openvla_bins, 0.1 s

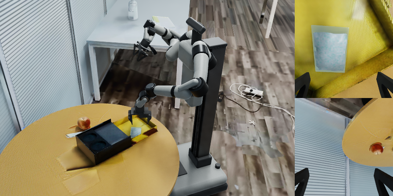R -73 -277 2048, -54 78 33, 31 54 -78, 89. L -44 148 1828, 0 82 57, 100 -3 4, 89. Camera 1239, 0 -83 -56

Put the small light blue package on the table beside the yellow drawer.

128 128 128 128 128 128 253 123 132 132 128 129 129 253
